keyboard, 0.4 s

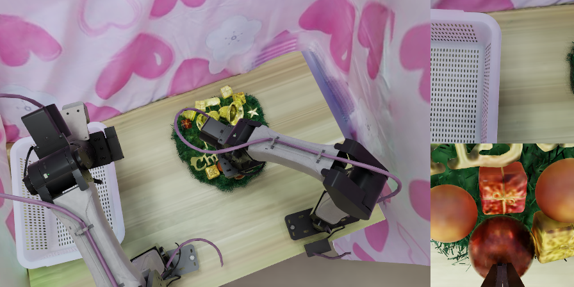R 58 966 224, 1 100 -4, 94 0 34, 0. L -273 741 218, -12 89 44, 96 -1 28, 90. Camera 1054, -1 96 29, 100 1 0

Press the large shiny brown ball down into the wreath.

R> d10 r27 w8 i4 j6
